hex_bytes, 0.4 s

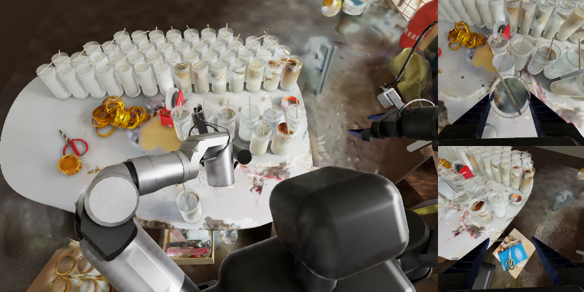R 459 670 490, -40 70 59, 83 0 56, 96. L -61 724 452, -21 73 65, 95 1 30, 71. Camera 921, -1 85 52, 100 1 0

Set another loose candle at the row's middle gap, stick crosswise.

8008008008008008001238C1B438B93F380AC48769
